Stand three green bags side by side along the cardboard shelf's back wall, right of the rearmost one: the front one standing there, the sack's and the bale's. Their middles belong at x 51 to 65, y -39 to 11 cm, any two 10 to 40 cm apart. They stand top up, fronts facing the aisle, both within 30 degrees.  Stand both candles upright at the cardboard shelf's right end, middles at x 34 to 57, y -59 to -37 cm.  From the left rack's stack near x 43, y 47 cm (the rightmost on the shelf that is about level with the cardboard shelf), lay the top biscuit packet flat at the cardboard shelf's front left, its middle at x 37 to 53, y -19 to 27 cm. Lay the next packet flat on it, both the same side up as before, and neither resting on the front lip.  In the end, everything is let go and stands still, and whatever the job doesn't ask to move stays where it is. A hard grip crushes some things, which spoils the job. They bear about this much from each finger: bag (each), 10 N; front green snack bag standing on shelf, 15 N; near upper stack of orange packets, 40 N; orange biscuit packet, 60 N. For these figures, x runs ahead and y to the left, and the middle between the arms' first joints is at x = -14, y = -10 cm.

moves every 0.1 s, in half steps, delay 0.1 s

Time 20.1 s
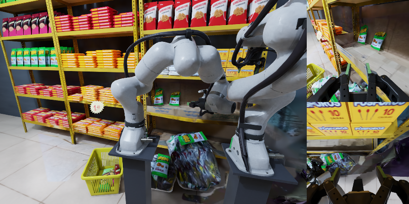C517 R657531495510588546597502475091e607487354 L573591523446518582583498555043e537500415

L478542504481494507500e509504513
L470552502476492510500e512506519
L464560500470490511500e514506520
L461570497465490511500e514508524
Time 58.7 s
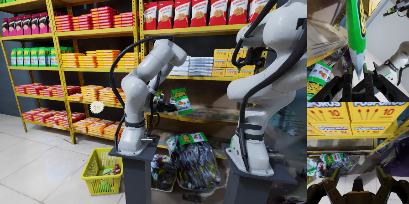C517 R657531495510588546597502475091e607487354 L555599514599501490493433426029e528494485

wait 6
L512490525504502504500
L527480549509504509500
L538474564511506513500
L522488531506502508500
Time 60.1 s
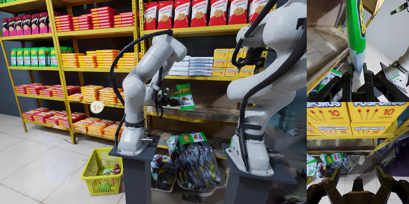C517 R657531495510588546597502475091e607487354 L565593530599511488497440420029e526488478

L528496524504498504500
L539496534508496503500
L561492546510498506500
L541498524504498504500
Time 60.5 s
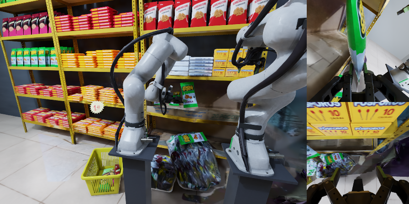C517 R657531495510588546597502475091e607487354 L573591537598515490500444417029e527486475

L534500523504498503500
L542502531507496501500
L563502542510496502500
L541506524505498502500
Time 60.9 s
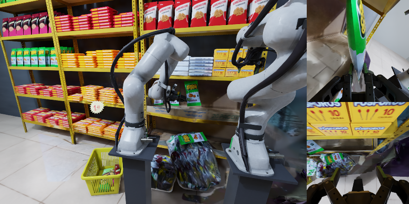C517 R657531495510588546597502475091e607487354 L582590544598518493503449414029e528487473

L535512521505498502500
L544514530508496503500
L566518539511496504500
L542514522505498502500
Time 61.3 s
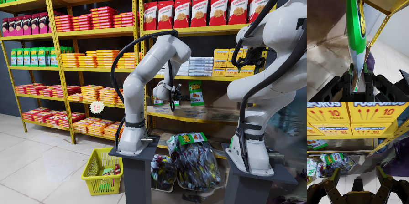C517 R657531495510588546597502475091e607487354 L591592550598520496506453412029e532490472

L532518520505498502500
L538526528508498503500
L562536534512498505500
L539526521506500504500
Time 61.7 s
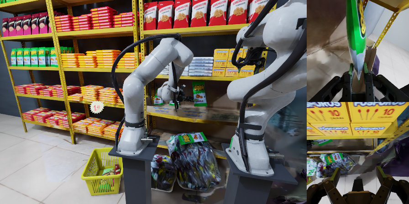C517 R657531495510588546597502475091e607487354 L600596555598522498508459409029e536495472

L532520520506500504500
L539522530510502506500
L561534537513502509500
L540526522507500505500
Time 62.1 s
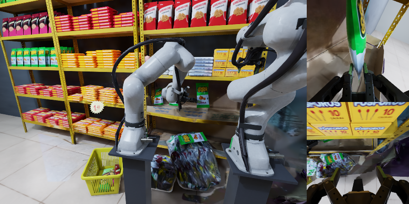C517 R657531495510588546597502475091e607487354 L609601561597526499509465407029e540502473

L531520522508500507500
L540518531512502512500
L562528539514502515500
L539522521507502510500
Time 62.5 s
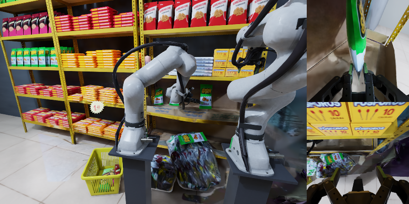C517 R657531495510588546597502475091e607487354 L618605567595532501510474404029e543508473

L531516522509500513500
L539514534514502520500
L553518534514502520500
L544518539505500511500
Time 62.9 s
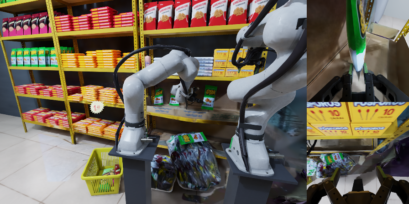C517 R657531495510588546597502475091e607487354 L626608573590543504512484402029e546515473

L528514553
L524504544
L520516530
L520522523
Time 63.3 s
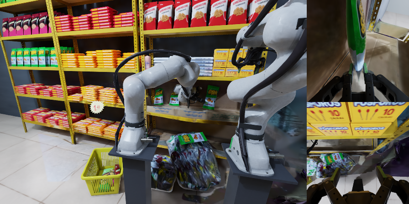C517 R657531495510588546597502475091e607487354 L632611583589545505513485402029e547524479

L517524521
L507526514
L501520502500502500506
L505510497502502499506
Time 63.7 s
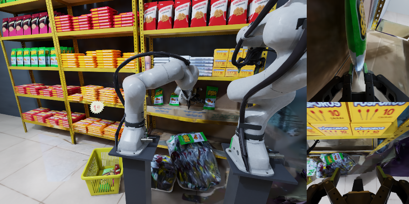C517 R657531495510588546597502475091e607487354 L634614586589545505513485402030e546528482

L504504498500500500508
L499504498500498500500
L495502503500490500500
L493502504500482500500
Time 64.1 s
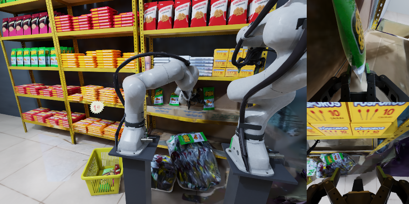C517 R657531495510588546597502475091e607487354 L634614587589545507515485402039e547528481

L491500504500478500500
L491500504500478500500
L479500502500484500500
L470502497500490500500
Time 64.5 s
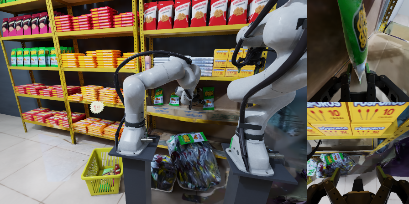C517 R657531495510588546597502475091e607487354 L632614588587545519528485405039e548525477

L458502487
L454500478
L457500454
L465498444
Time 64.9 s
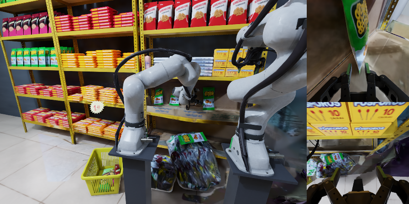C517 R657531495510588546597502475091e607487354 L624614585587545521531485406039e548520474

L475500445
L484500472
L486500480
L487500478
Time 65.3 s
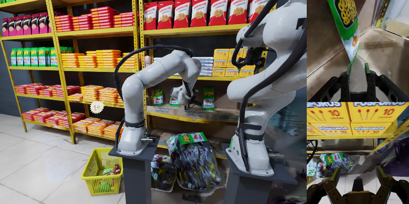C517 R657531495510588546597502475091e607487354 L619614577587545521531485406039e547514468

L486500471
L490498476
L492500484
L491500487
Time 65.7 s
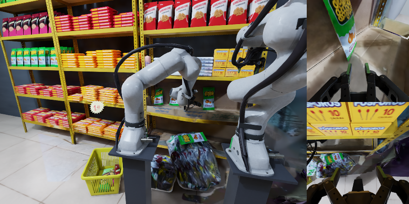C517 R657531495510588546597502475091e607487354 L617614572587545521531485406039e547511466

L493500486
L492498484
L492500484
L495500489
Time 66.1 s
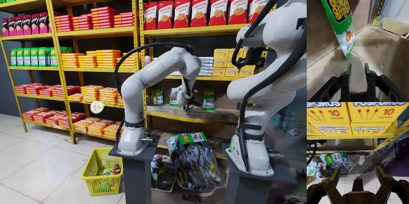C517 R657531495510588546597502475091e607487354 L615614569587545521531485406039e547509465

L498500496
hold
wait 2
L499488471500502500500
L499474445500504500500
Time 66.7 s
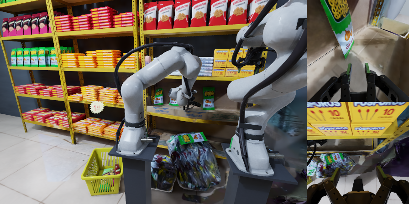C517 R657531495510588546597502475091e607487354 L615614568587545521531485406039e546508463

L498468432501506502500
L496470437
L496472442500506500500
L495472440
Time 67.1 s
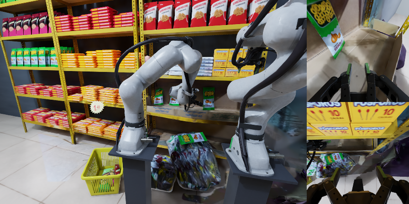C517 R657531495510588546597502475091e607487354 L615608555588545518527485405039e543499456

L495470440500506500500
L496472437
L497472439501504502500
L497470439501506502500
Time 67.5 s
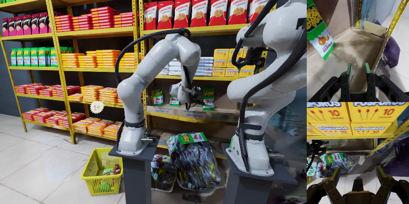C517 R657531495510588546597502475091e607487354 L615601543588544515524485404039e537491450

L496470442498506501500
L494474447498504501500
L497484466
L497488472501502502500
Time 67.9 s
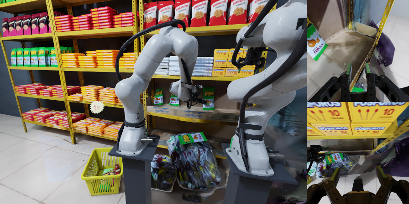C517 R657531495510588546597502475091e607487354 L615596531589544512520485403039e530483445

L499488476
L498486470500504500500
L497488477
L495492485
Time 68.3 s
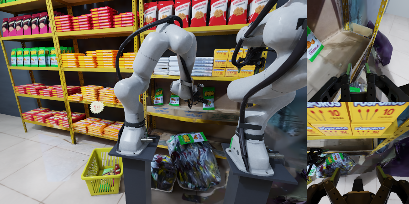C517 R657531495510588546597502475091e607487354 L615593525589544510519485403039e526479443

L497492486
L499492485
L498494487
L498494487501502502500
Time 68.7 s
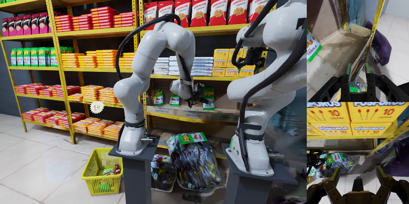C517 R657531495510588546597502475091e607487354 L615592523589544510518485403039e524477443

L499494489
L499496494
hold
hold
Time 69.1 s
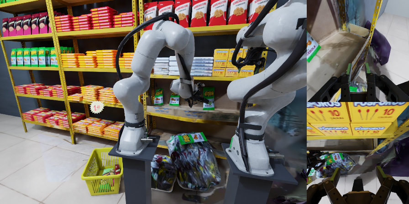C517 R657531495510588546597502475091e607487354 L614591521589545509518485403039e522476443

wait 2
L496502504e500500504
L480506514495498503500e495496513
L460510527488496504500e488492530
L441512538483494506500e478486546
L424514544479494506500e469482555
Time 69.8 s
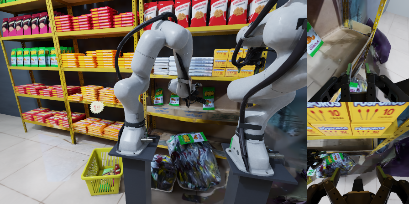C517 R657531495510588546597502475091e607487354 L608593525587548509521480404039e520475447

L409516545475492508500e461480562
L397516544472492507500e451480562
L388512540470492508500e441478561
L380508537470490508500e432478556
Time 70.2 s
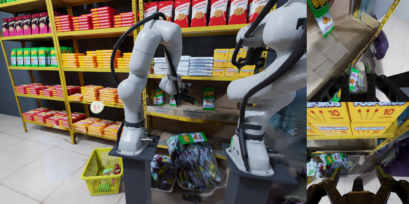C517 R657531495510588546597502475091e607487354 L585596536583555505530462413039e509470459

L376502528470490506500e423478547
L371498519471490505500e415478536
L370494513472492507500e414480525
L373492505474492506500e414482511
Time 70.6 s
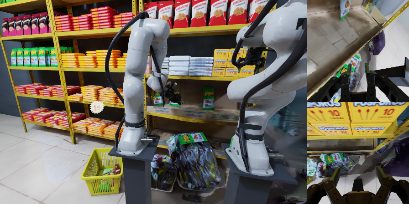C517 R657531495510588546597502475091e607487354 L560597541580559500539448424039e496466467

L377490501477490507500e417484499
L378490493479490508500e422486487
L387488489482492509500e429488477
L397490486484492508500e441492471
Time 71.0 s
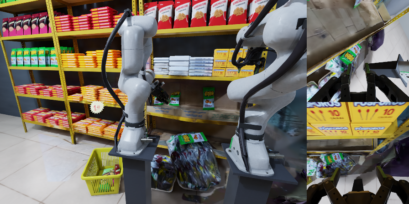C517 R657531495510588546597502475091e607487354 L533595542577564497548439437039e479463467

L410492485487492509500e453494472
L422494483488494508500e461496470
L436492487492494506500e471496472
L456496488494496505500e481498480
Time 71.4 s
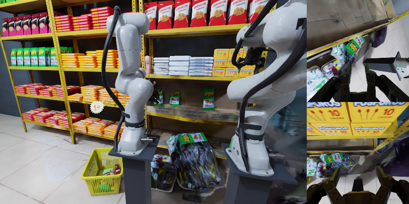C517 R657531495510588546597502475091e607487354 L515594539573568495555437445039e469462461

L477498494e492498488
L492500497e497500495
hold
hold
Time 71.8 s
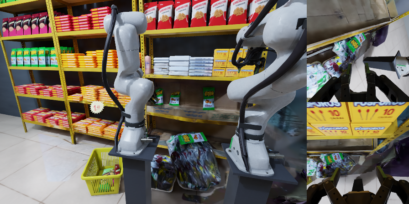C517 R657531495510588546597502475091e607487354 L510593538572569495557437447039e467462459

hold
hold
L470492499497496504500
L443484497494492505500
L427474496494490505500
